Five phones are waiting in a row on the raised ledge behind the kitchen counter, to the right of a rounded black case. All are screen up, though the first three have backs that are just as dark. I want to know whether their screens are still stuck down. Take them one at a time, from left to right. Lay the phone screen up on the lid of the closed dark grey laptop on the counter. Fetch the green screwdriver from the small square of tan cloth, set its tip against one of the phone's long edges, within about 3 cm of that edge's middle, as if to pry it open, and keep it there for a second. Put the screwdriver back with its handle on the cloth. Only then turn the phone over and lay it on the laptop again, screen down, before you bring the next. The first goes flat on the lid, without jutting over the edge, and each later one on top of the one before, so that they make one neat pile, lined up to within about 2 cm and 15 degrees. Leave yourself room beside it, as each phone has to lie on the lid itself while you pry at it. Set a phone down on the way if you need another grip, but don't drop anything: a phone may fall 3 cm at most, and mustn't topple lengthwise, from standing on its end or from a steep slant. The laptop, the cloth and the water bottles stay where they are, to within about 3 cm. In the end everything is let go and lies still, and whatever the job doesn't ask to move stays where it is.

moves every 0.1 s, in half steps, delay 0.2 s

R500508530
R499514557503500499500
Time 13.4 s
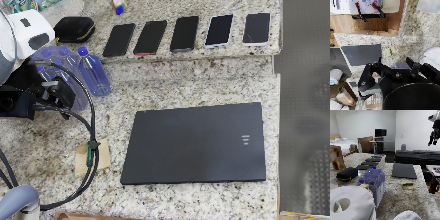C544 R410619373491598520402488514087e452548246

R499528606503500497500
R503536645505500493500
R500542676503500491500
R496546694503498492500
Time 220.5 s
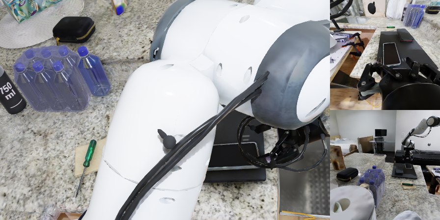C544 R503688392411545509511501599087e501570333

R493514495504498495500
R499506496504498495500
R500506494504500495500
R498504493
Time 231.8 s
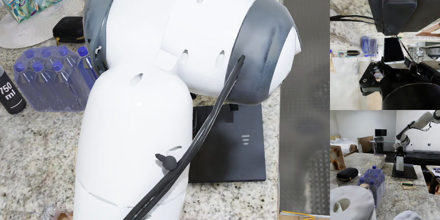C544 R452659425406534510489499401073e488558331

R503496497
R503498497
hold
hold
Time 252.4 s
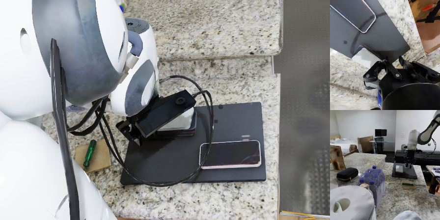C544 R440678403482598508421491439044e452540308

R423504522496540494500
R403510530494546494500
R419510527495540496500
R398516532491548495500
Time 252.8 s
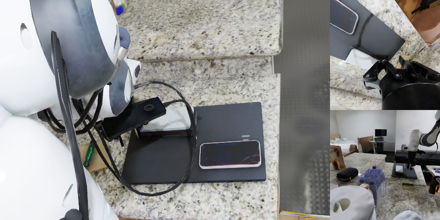C544 R427678404490599507409494459044e450540310

R418516529492540497500
R392520530489550494500
R384524530486554493500
R372524532484560490500
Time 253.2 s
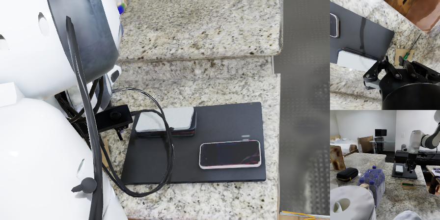C544 R416679406493600507403495476044e449542316

R390522532486552493500
R416522530487542494500
R455518525491528495500
R484514522493518495500
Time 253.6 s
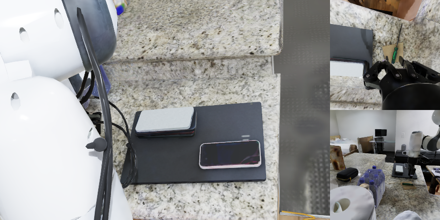C544 R398681409497600503400497502044e447546324

R501510515496510494500
R505506510498506495500
R504502506498504495500
R501502503
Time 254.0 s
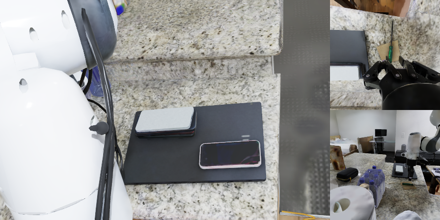C544 R394683411498600500401498510044e445549329

R501500503
R499502504
hold
hold
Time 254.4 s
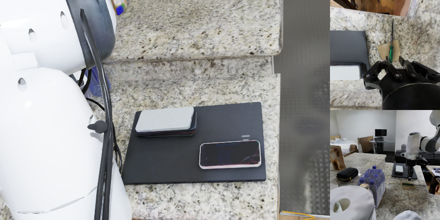C544 R394683411500600500401500512044e445549330

hold
hold
hold
hold
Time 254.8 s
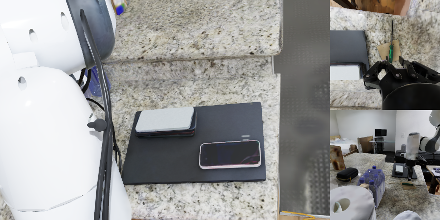C544 R394684412500600499401500512044e444550330

hold
R501518498
R501538498
R501560498
R497576501
R495574502
R493564502
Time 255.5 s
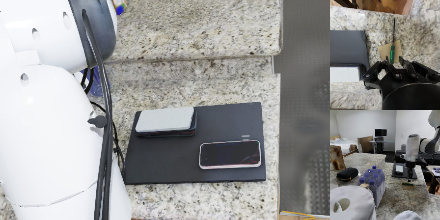C544 R395688411501600498401502512044e444551332

R492540504
R491520507505502504500
R493504508505502504500
R493498508
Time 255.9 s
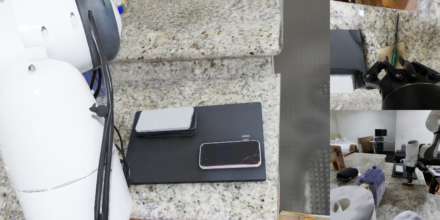C544 R395697410501600498401501512044e443555338

R494498506
R494498504
R497500503
hold
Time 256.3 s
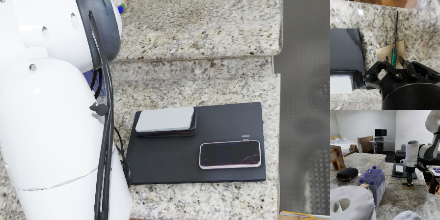C544 R394697411500600499401500512044e443555338

hold
R501502496
R502502494
R502502494
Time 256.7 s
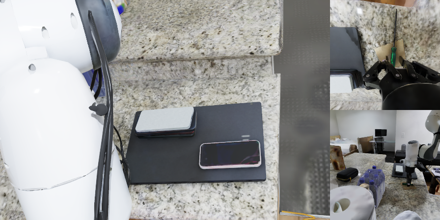C544 R394697412500600500401500512044e443555338

R501500496
hold
hold
hold
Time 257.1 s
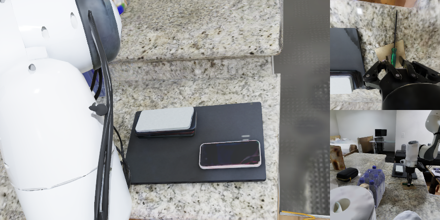C544 R394697412500600500401500512044e443555338

R500498500500500500460
R500498500500500500460
R500498500500500500460
R500498500500500500469
R500498500500500500478
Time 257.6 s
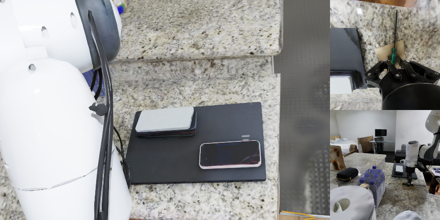C544 R394697412500600500401500512021e443555338

R500498500500500500482
R500498500500500500482
R500498500500500500482
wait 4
R500470500
R503440499
R533404507503500499490
R564378511503500499490
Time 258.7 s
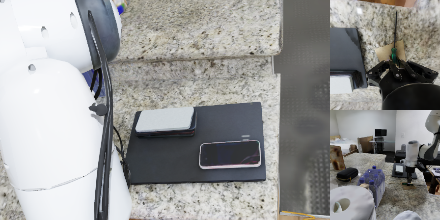C544 R394697412499600500401499512018e443555337

R612388520507498498490
R648410524510496497490
R671438525511496498490
R677456527511496498490
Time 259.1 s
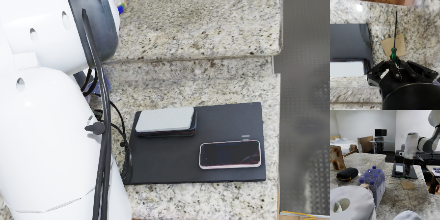C544 R402682417500600505401499514018e446549329

R673468532513496500490
R667472537515496501490
R665478538515494501490
R663482542515494499490
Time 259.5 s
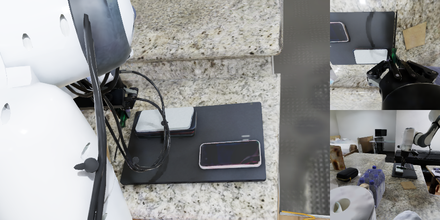C544 R429674424502599512401500514018e452544321

R665490542515494499490
R665496544517494500490
R663506548517494500490
R663514550516494501490
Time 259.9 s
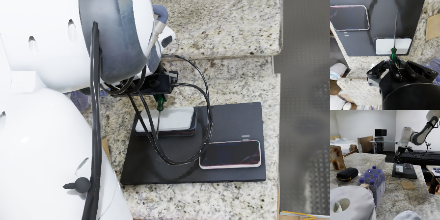C544 R459670431504598521401501514018e458544320

R659524555515494501490
R657528561515494501490
R626546552513494500490
R596562542510496501490
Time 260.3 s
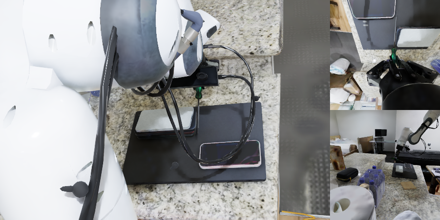C544 R484671436505595530401501513018e464546322

R551572524506496502490
R521574514503496503490
R504554514
R500532513
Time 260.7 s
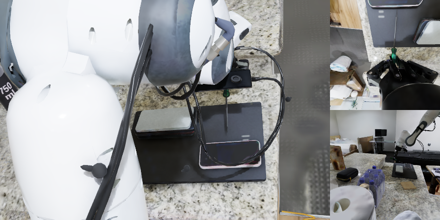C544 R495677438505594533401501513018e470549327

R502516513
R504508514
R504506514
R504506514
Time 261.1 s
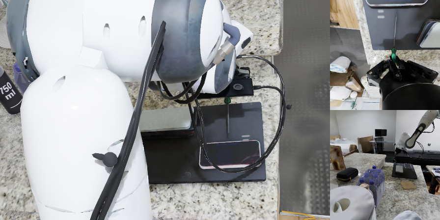C544 R495681438504594533401500513018e471551330

R502508511
R501510509
R500508506
R499506504
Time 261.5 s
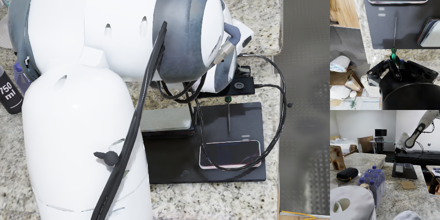C544 R496682439504594534401500512018e472552330

hold
hold
hold
R501496498
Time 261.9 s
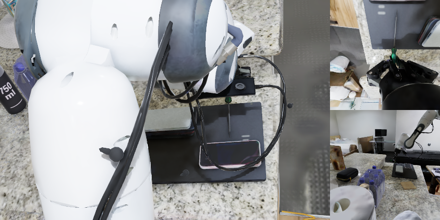C544 R496683440503594534401499511018e472552331

R501496498
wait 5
R497500490500498500490
R494504485
R494506481500496500490
R495508479
R493506477
